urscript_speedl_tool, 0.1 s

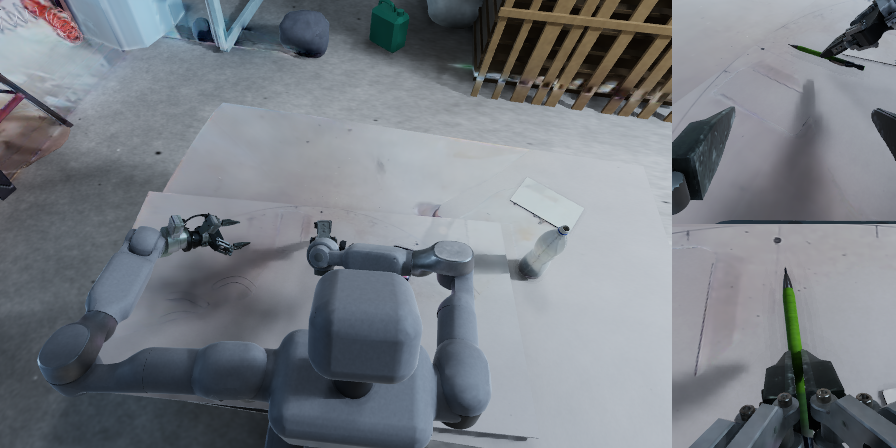R -23 1210 728, -2 77 64, 100 0 4, 9. L -276 1068 661, 77 47 43, 49 0 -87, 87. Camera 1245, 2 84 55, 100 -2 0

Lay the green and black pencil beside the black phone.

speedl(in_tool([0.020, -0.003, -0.018, 0.02, 0.00, 0.02]), a=5) # right
rq_move(255) # right
speedl(in_tool([0.000, 0.000, 0.000, 0.00, 0.00, 0.00]), a=5) # left
rq_move(0) # left
